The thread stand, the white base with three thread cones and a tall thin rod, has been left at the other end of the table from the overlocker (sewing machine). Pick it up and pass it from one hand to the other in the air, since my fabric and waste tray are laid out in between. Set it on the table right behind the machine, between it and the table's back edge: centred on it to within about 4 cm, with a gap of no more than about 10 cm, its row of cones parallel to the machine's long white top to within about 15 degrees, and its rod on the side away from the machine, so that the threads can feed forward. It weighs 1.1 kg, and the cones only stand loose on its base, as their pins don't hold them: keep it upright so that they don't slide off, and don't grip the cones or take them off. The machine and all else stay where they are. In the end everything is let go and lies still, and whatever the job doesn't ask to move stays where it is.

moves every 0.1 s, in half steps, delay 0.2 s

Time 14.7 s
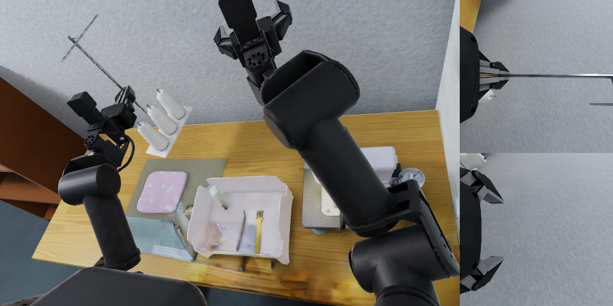C549 R478589399489503599599500511107e514632283 L378619414507507600600500493007e375654286

L562504496500510500494
L566502495500510500494
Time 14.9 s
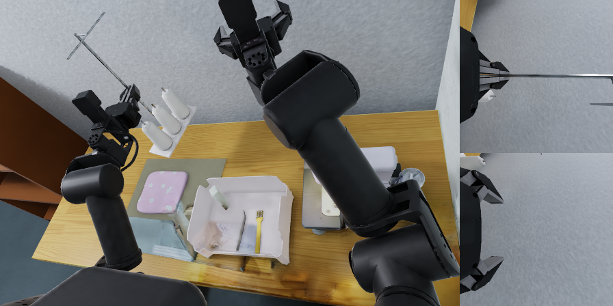C549 R478589399489503599599500511107e514632283 L383619414510507599599500490007e376654286

L560500494500510498494e496498501
L564498494500510498494e492498501
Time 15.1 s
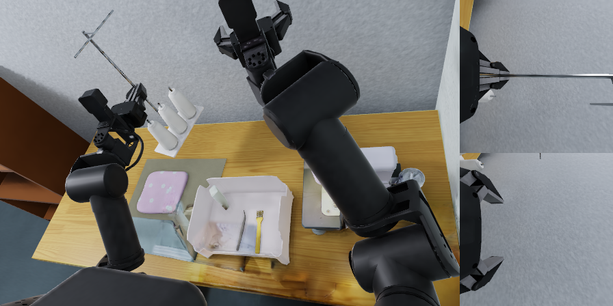C549 R478589399489503599599500511107e514632283 L388620414513508599599501487007e377654286

L566498493500510502494
L558502494500510500494
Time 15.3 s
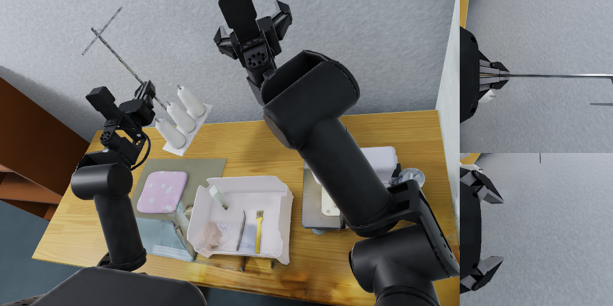C549 R478589399489503599599500511107e514632283 L395620413517508598599499483007e377654286

L564500494500512498494
L568498493500510500494
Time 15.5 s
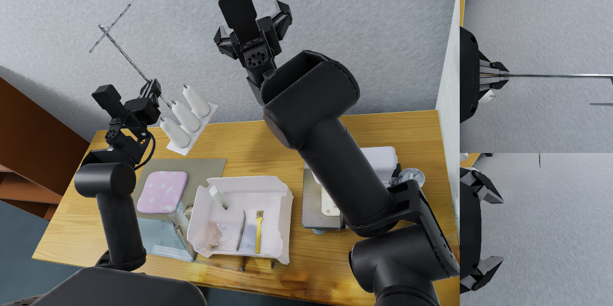C549 R478589399489503599599500511107e514632283 L401620413520508598598500480007e376654287

L558498494500508500494
L562500494500510498494e499496506
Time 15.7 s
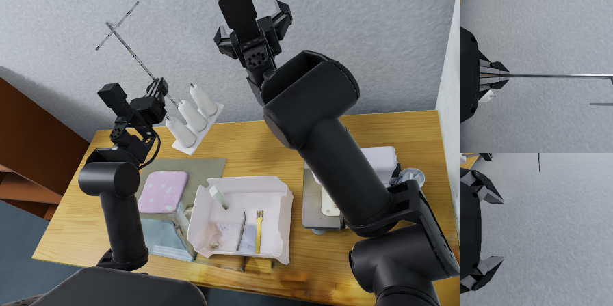C549 R478589399489503599599500511107e514632283 L406620412523508597597500477007e377654287

L568502493500510498494e499496508
L560502494500510500494
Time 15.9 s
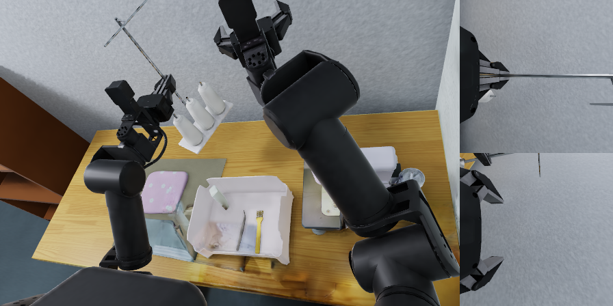C549 R478589399489503599599500511107e514632283 L412620411526508596596500474007e378654288

L558504494500510500494
L566502493500510500494
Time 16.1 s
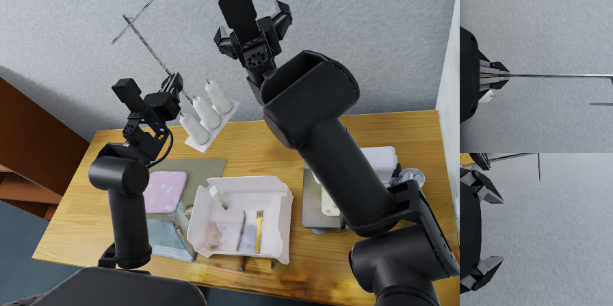C549 R478589399489503599599500511107e514632283 L419620411530508595595500470007e378653288

L559500492500508498494
L561502492500508498494
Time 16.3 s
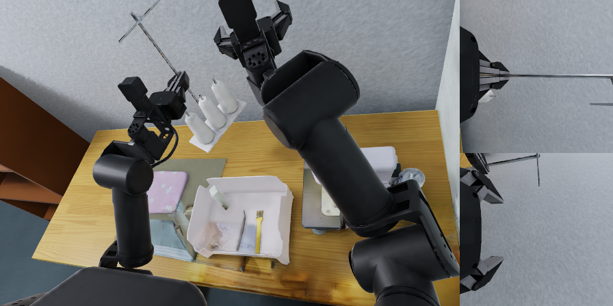C549 R478589399489503599599500511107e514632283 L423620410533508594594501467007e379653289

L565504491500508500494e506494511
L559502492500508498494e497492510
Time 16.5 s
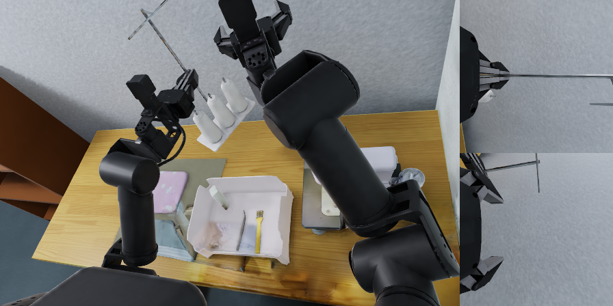C549 R478589399489503599599500511107e514632283 L430620409536508593593501464007e381653290

L561502490500510500494
L561504492500508500494
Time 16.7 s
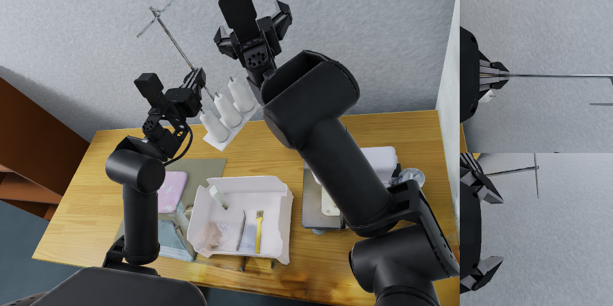C549 R478589399489503599599500511107e514632283 L436621408539508592592500461007e381652291

L558502492500508498494
L563502490500508498494
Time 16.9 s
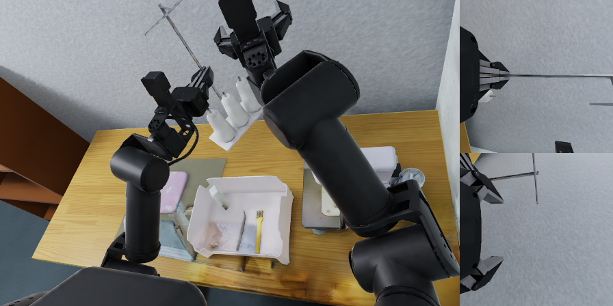C549 R478589399489503599599500511107e514632283 L441621408541508591591501459007e381652292

L567502489500508500494e512492513
L557500489500508498494e504492514
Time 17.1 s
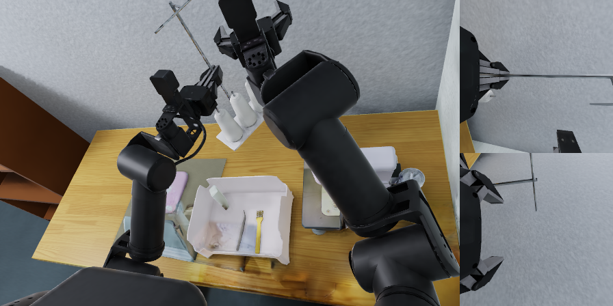C549 R478589399489503599599500511107e514632283 L447622407544508590590500456007e383652293

L557500489500508498494
L557504490502506500494
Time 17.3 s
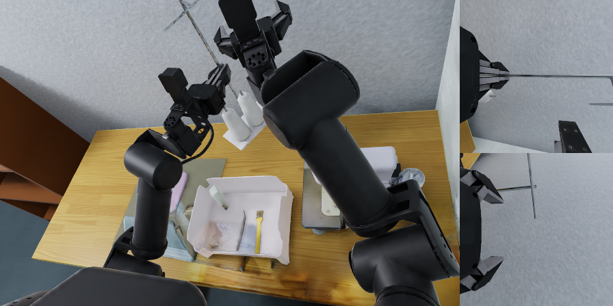C549 R478589399489503599599500511107e514632283 L453622406546508588588500453007e384651294

L569504487502508500494
L568504483500510498494
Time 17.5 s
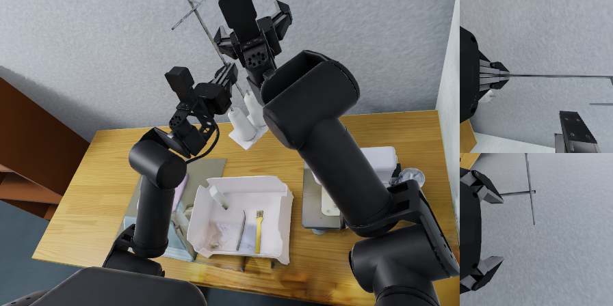C549 R478589399489503599599500511107e514632283 L457622405548508587588501452007e385650295

L557500487500508498494e508490515
L551498489e504488518
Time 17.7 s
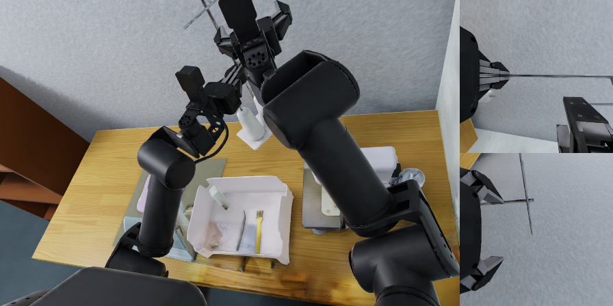C549 R478589399489503599599500511107e514632283 L464623403551508586586501449007e387650295

L545500490500504500494
L541502491500504500494
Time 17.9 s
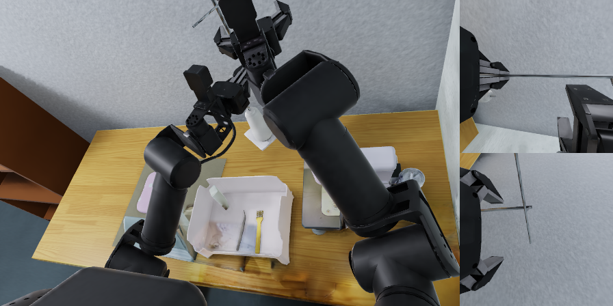C549 R478589399489503599599500511107e514632283 L469624402553508585585500447007e388649296

L529498494
L526496495500504498494e500490512
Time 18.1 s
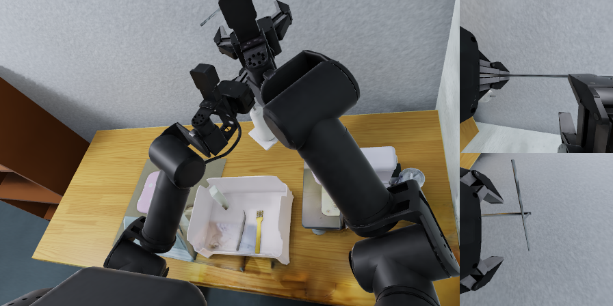C549 R478589399489503599599500511107e514632283 L472624401554508584584501446007e388649297

L524496495e496488515
L524496495
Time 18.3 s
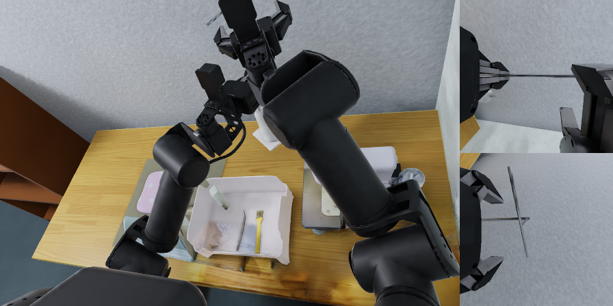C549 R478589399489503599599500511107e514632283 L475625401555508583583500445007e389648298

L520498495
L518496496502502498494
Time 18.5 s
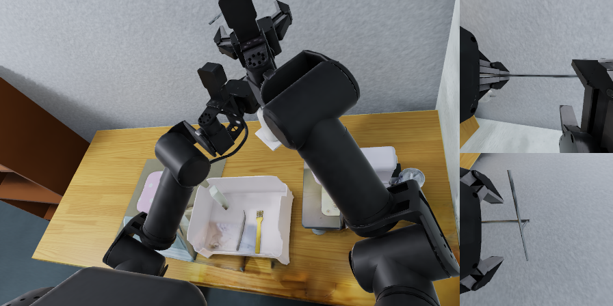C549 R478589399489503599599500511107e514632283 L477625400556508583583500444007e388647299

L520496495e499492510
L516496498e496490513
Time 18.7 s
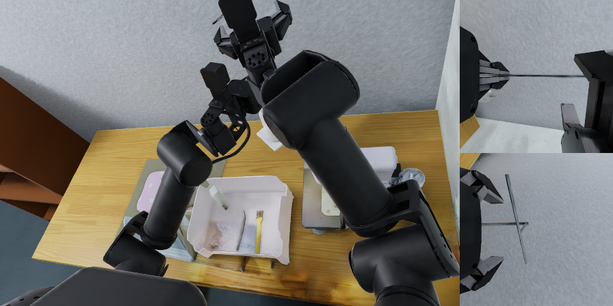C549 R478589399489503599599500511107e514632283 L478625400556508583583500444007e389647300

L514496498
L514496498500502500494
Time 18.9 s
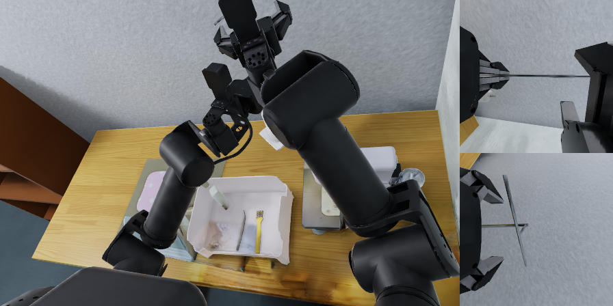C549 R478589399489503599599500511107e514632283 L479625400556508582582500443007e388646300

L516494496
L514494496
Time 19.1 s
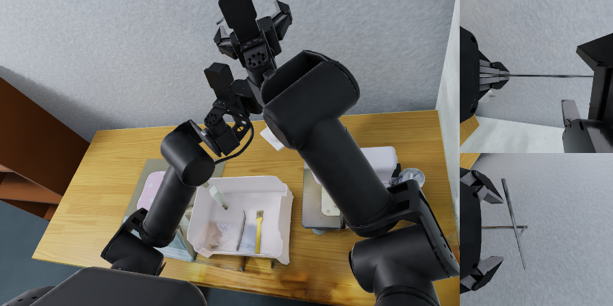C549 R478589399489503599599500511107e514632283 L480625400557508582582500443007e388646301

L512496496
L508498499e499494506
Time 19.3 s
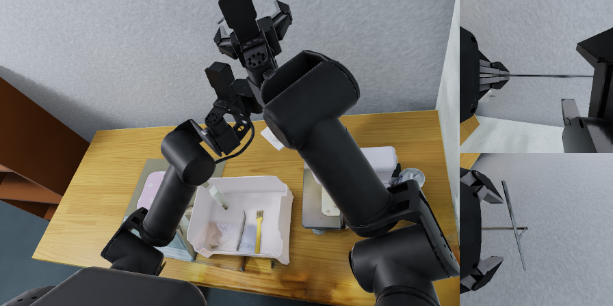C549 R478589399489503599599500511107e514632283 L481625399557508582582500443007e388645301

L506496499e499494506
L504494499
